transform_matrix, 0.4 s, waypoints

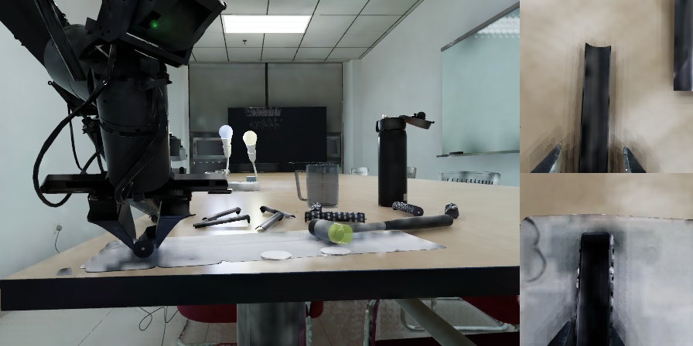R 325 122 18, 55 14 -82, 23 -97 -2, 20. L 551 181 15, 47 -32 -82, -55 -84 1, 36. Camera -46 -13 97, 100 2 -2, 2 -100 -1
right matrix: 0.803 0.226 0.551 0.325 0.176 -0.974 0.144 0.122 0.569 -0.019 -0.822 0.018; gripper: 0.020
left matrix: 0.693 -0.546 0.471 0.551 -0.444 -0.838 -0.317 0.181 0.568 0.010 -0.823 0.015; gripper: 0.036

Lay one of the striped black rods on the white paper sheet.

right matrix: 0.797 0.218 0.564 0.327 0.173 -0.976 0.133 0.120 0.579 -0.008 -0.815 0.020; gripper: 0.000
left matrix: 0.693 -0.546 0.471 0.551 -0.444 -0.838 -0.317 0.181 0.568 0.011 -0.823 0.015; gripper: 0.035
